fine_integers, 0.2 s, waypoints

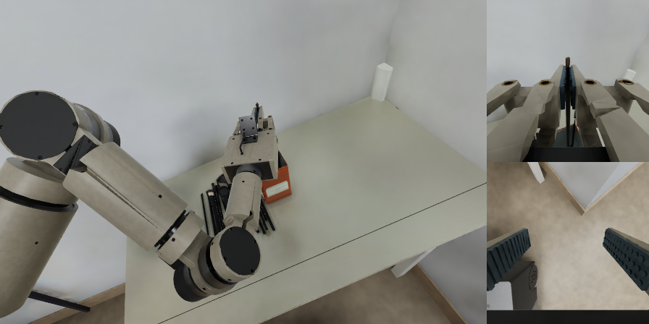R 410 -446 -235, 32 -3 -95, -2 -100 2, 76. L 689 197 292, 94 27 -19, 29 -96 5, 4. Base. Head 25 53. Camera 341 19 606, 53 39 -75, 35 -91 -23
41050,-44647,-23463,30754,-279,5043,7560,68877,19724,29240,-22913,-3853,-18952,415,0,0,0,4349,9235

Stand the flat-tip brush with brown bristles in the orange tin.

41049,-44661,-23451,30752,-285,5047,7560,68775,19630,26949,-22926,-3896,-18820,0,-1,-6,4,4291,9212
